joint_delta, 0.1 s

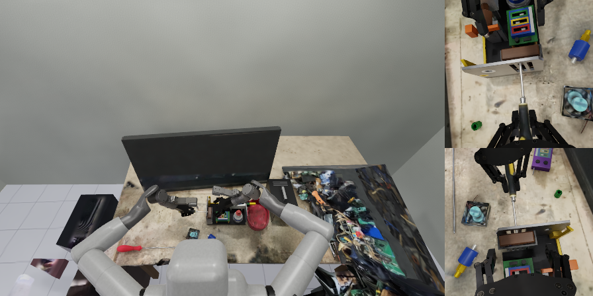R joints 90 45 -99 -94 59 26 43, 435 -17 136, 4 71 -70, 100 -5 1, 72. L joints -76 57 78 -102 -30 32 -59, 435 112 108, 13 -55 -83, -98 3 -17, 15. Camera -82 -40 1149, 70 -2 -72, -2 -100 1

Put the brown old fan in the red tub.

R501485498510494498509501 L500500500500500500500485
